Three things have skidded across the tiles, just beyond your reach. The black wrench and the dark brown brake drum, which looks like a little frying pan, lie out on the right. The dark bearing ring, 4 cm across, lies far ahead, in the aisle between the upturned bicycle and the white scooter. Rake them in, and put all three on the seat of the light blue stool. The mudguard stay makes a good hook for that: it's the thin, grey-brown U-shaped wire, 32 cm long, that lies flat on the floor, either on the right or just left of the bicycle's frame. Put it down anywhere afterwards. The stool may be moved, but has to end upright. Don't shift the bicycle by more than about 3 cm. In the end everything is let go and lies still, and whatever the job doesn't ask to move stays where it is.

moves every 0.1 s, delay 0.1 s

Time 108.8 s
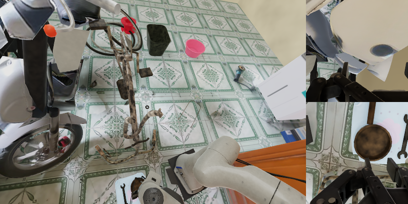C559 R529720241503600501405504468031e626597209 L302599246484589542407500464087e416569161

R508425542500497498500
R508423543501496500500
R511421546503496502500
R515419549504496503500
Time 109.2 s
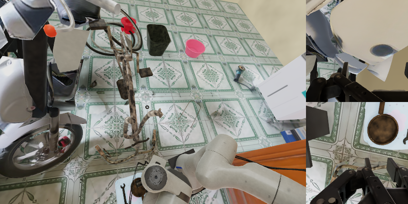C559 R534699254509600497406508467031e634593216 L302599246484589542407500464087e416569161

R521421552504496505500
R526424555504496506500
R532431560504496506500
R536437565504496506500
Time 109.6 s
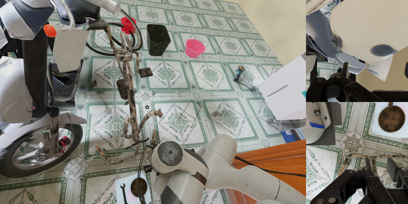C559 R542678268509600497407507464031e640600214 L302599246484589542407500464087e416569161

R537450573503496507500
R536461579502495507500
R533479583501495507507
R530492586500494506507
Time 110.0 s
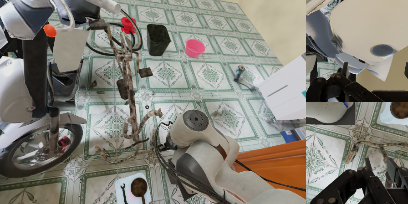C559 R553667290504600496408502460034e636602210 L302599246484589542407500464087e416569161

R521509589501494506507
R515521590500494505500
R509535587500494503500
R506543585500494502500e442413580
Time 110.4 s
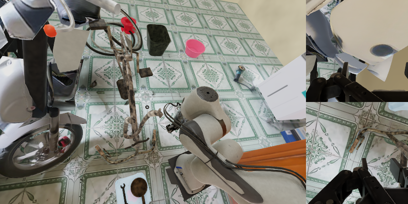C559 R560673314498600497410497456041e621589215 L302599246484589542407500464087e416569161

R501552581501495502505e445418598
R497558578501495502505
R493563574502495502506
R491565574503496501500
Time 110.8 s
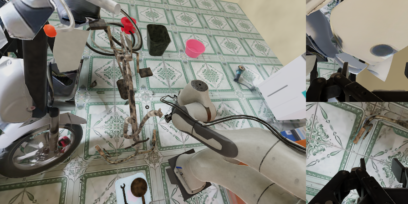C559 R562691332496600497412495453047e607570240 L302599246484589542407500464087e416569161

R488568574504496501500
R485570574505497501500
R483573574505497502505
R481575574506497502505
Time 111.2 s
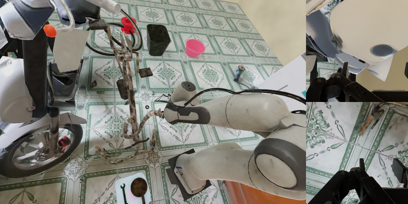C559 R560712348496600500413496451050e594564276 L302599246484589542407500464087e416569161

R479576575506498502506
R478576576507498502500
R475575578507499503500
R472573579507499503500
